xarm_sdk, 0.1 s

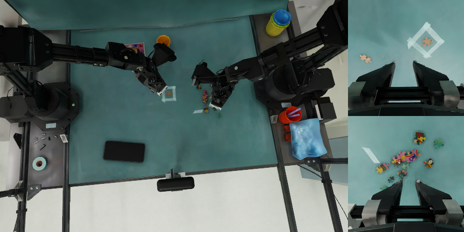R -25 -203 43, 0 2 -100, 89 -46 -1, 23. L 42 56 56, 0 -10 -100, -76 -65 7, 34. Camera -271 -8 861, 21 -1 -98, -10 -100 -1
right.set_servo_cartesian([-25.3, -203.4, 42.7, -179.5, -1.0, 62.4])
right.set_gripper_position(298)
left.set_servo_cartesian([41.9, 55.7, 56.4, 176.2, -4.2, -49.1])
left.set_gripper_position(440)

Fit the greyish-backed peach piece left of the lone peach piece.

right.set_servo_cartesian([-33.3, -232.2, 40.0, -179.9, -0.1, 65.3])
right.set_gripper_position(286)
left.set_servo_cartesian([24.1, 8.0, 56.1, 178.9, -0.8, -42.3])
left.set_gripper_position(432)
